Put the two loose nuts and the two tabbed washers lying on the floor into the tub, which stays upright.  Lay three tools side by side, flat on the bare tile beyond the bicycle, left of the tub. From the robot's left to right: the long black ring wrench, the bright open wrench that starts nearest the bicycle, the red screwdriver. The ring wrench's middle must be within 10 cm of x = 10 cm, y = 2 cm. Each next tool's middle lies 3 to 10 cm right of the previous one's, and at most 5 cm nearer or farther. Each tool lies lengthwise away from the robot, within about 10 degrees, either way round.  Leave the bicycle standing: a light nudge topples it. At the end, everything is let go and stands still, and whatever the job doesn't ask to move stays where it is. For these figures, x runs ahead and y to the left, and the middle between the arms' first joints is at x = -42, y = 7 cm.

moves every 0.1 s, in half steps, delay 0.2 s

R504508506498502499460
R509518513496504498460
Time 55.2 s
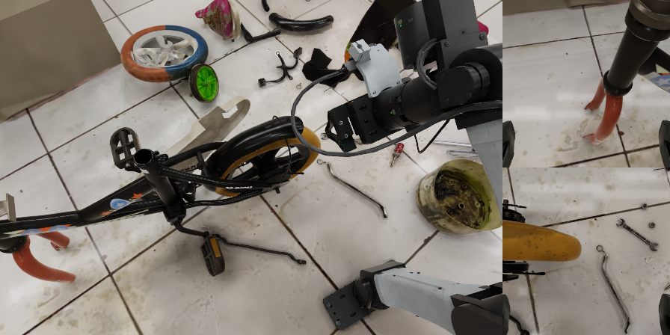C565 R544604318481589541590499544098 L397602248463554575590500544098

R516536526493508496460
R524550537488510496478
R534566553487514496488
R539576562487516496500
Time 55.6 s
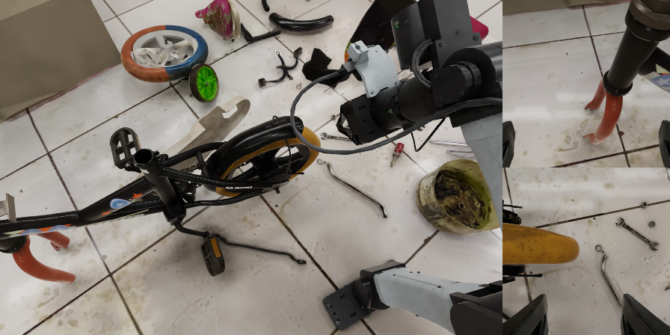C565 R545607320482590539591500542044 L397602248463554575590500544098

R544590573487520496500
R550600583487520496500
R556608593489522495500
R559612597491524496500
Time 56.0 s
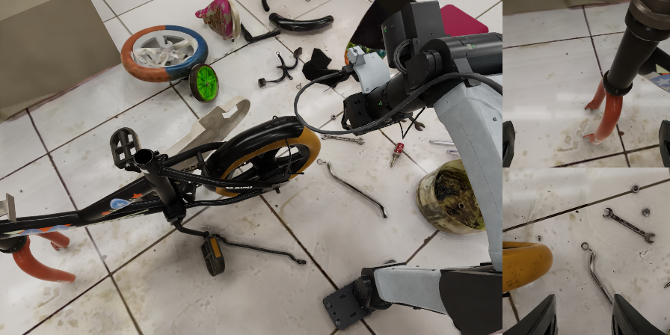C565 R552622331489595530595501532038 L397602248463554575590500544098

R560614599496524496500
R559612601497524496500
R556608595499522497500
R550604588501522498500
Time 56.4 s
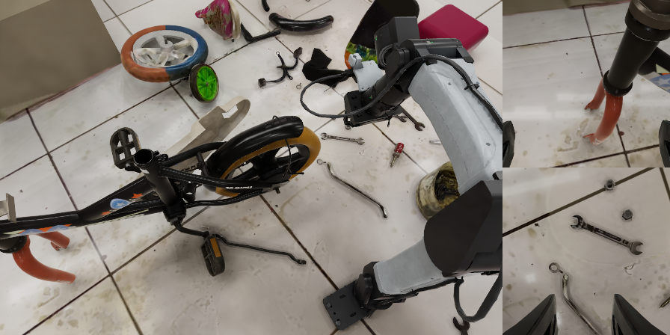C565 R560639343494597525598501522038 L397602248463554575590500544098

R543590575503518499500
R539578566504516497500
R530566548503514499500
R522558538503512499500
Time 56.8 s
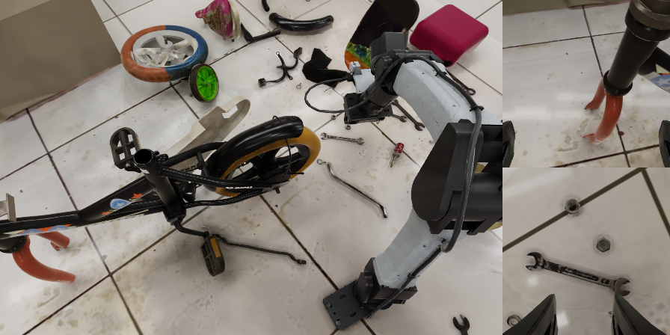C565 R568657355497597522599500513038 L397602248463554575590500544098

R513542527503508499500
R510536516503506499500
R509526504
R508520497
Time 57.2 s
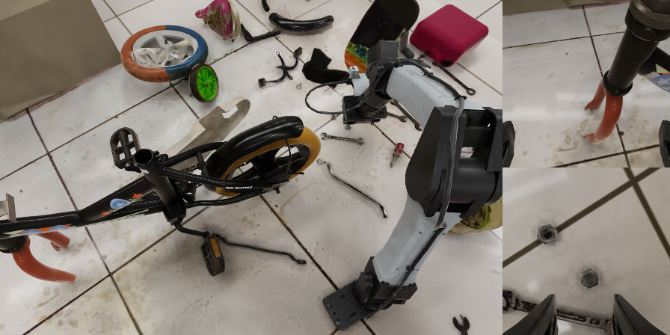C565 R570666361498597524600499509037 L397602248463554575590500544098

R507516495496504500500
R505516494496504500500
R506516492495504502500
R506516492493504501500
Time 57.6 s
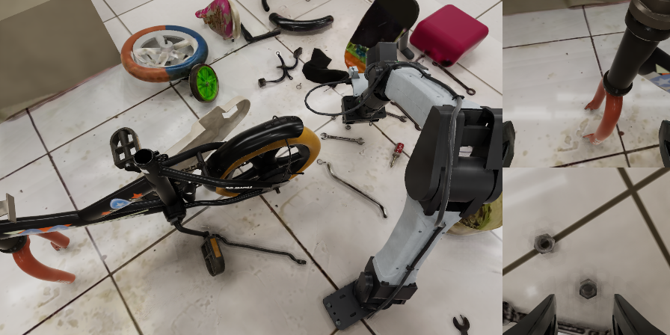C565 R570667362498597526600499509037 L397602248463554575590500544098

R504514491493504501500
R502510492
R501502494
R500498496
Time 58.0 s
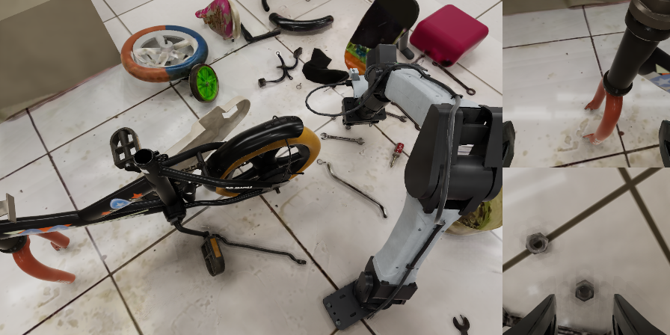C565 R571669361499597524600500507037 L397602248463554575590500544098

hold
hold
hold
hold
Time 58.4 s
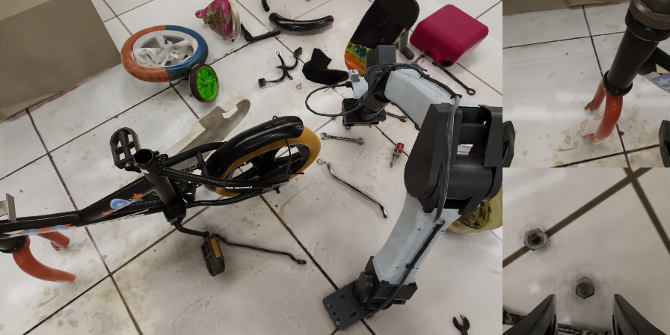C565 R571669361499597523600500507037 L397602248463554575590500544098

R501496503
R501496503
R501496503
R501496503
R501496503
R501496503
R501496503
R498496504
R498496504
R499496502
R498496504
R499504506
R500510509503502499500
R501518512503504499500
R500528513
R499534511
R497538505
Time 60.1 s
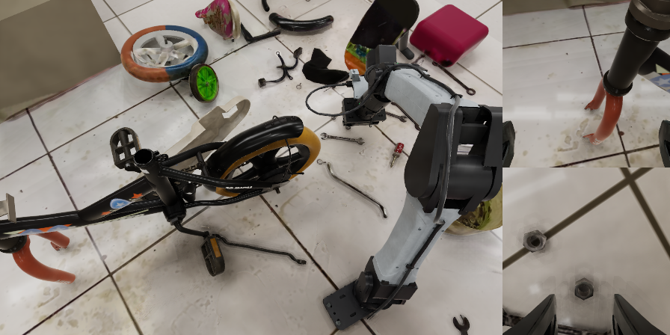C565 R571669361499597524600500506037 L397602248463554575590500544098

R497538501497502501500
R497538496
R496540489
R496540485493502501500
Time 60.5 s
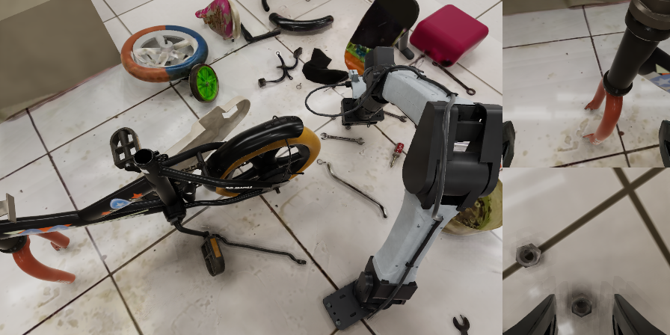C565 R571671363499597525600499505037 L397602248463554575590500544098

R496534487493502501500
R496528491
R496524491
R497522492
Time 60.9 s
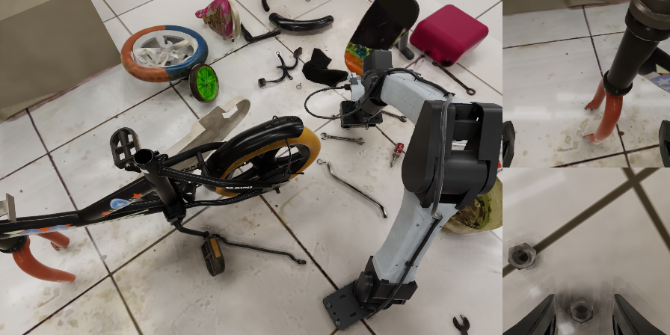C565 R571674363499597524600500505037 L397602248463554575590500544098

R497522492
R497522492
R496520491
R497514492
R499514493
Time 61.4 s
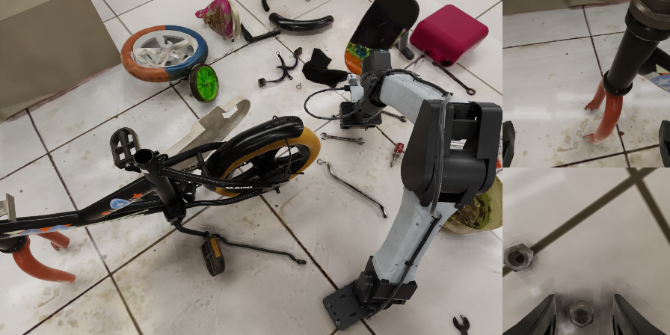C565 R571675363499597523600500504037 L397602248463554575590500544098

R499514493
R499514493497500501470
R499514493497500501470
R498514490496500500486
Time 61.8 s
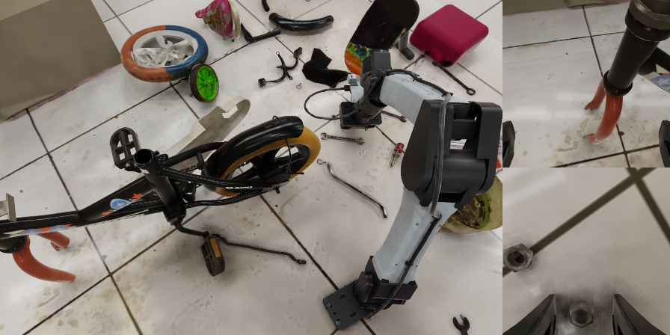C565 R572675363499597524600500504030 L397602248463554575590500544098

R496514489496498500495
R498514490496500500495
R499514488496500500495
R499514488
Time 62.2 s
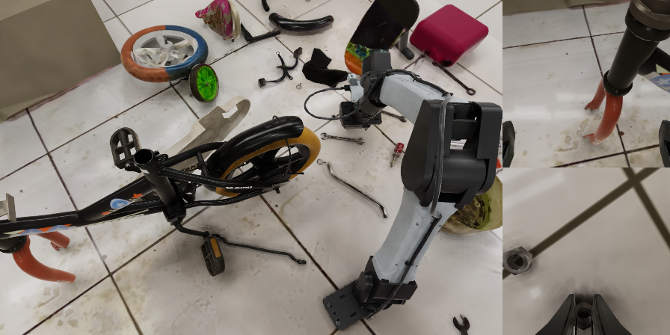C565 R572675363499597524600500504013 L397602248463554575590500544098

R499514488
R499484493
R500456496498500499490
R500456496498500499504
R502458501
R502462505
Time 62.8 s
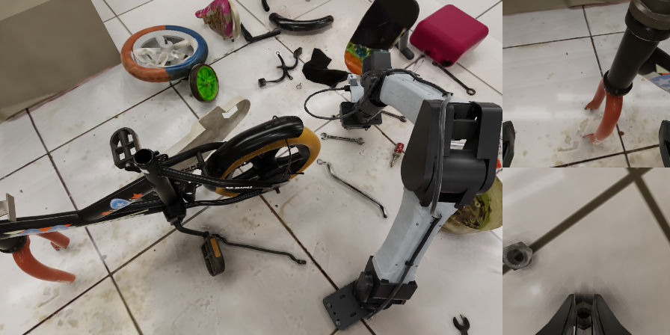C565 R572675362499598522600500504013 L397602248463554575590500544098

R501464507506500501490
R506452505507498499490
R513440502510498498504
R535424479510498494500
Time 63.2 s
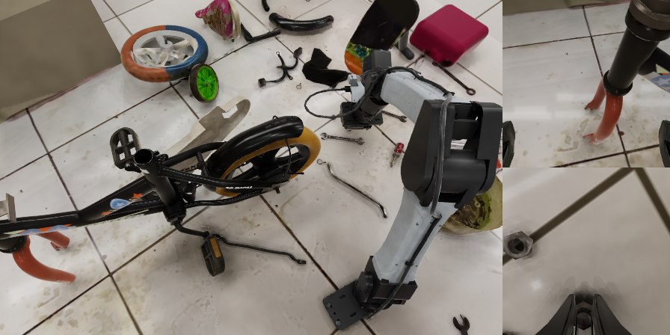C565 R572674361499598520600500504013 L397602248463554575590500544098

R559416458512498490500
R588414430510500485490
R605422407504500482490
R612430397502500479504
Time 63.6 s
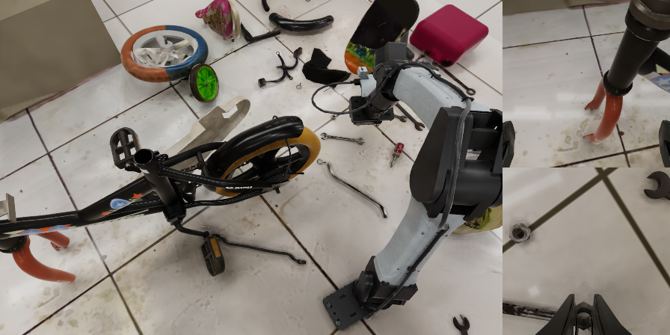C565 R577664358502597525600498503013 L397602248463554575590500544098

R612434392502500479500
R612438388501500476500
R612440388502500474490
R612448388500500473490
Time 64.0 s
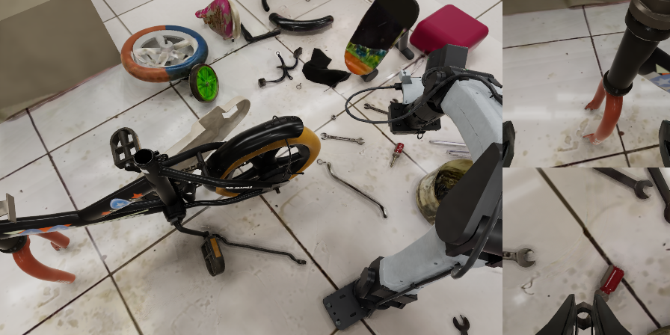C565 R596651343512595528599488497013 L397602248463554575590500544098

R613456386498502472504
R609490384493502479500
R604520384487500485500
R585564406486494497490
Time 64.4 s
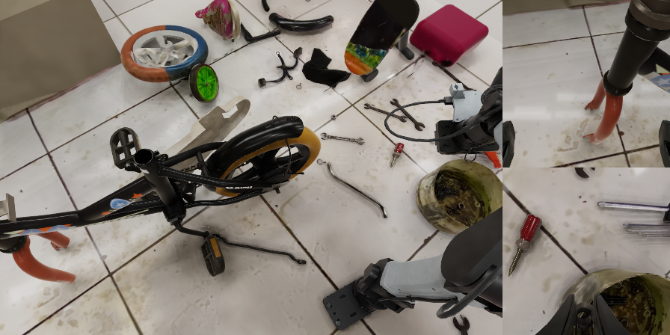C565 R615642325526592529596476489013 L397602248463554575590500544098

R569590429487490507490
R544602461496484513504
R529610481500482518500
R518598495504484515500
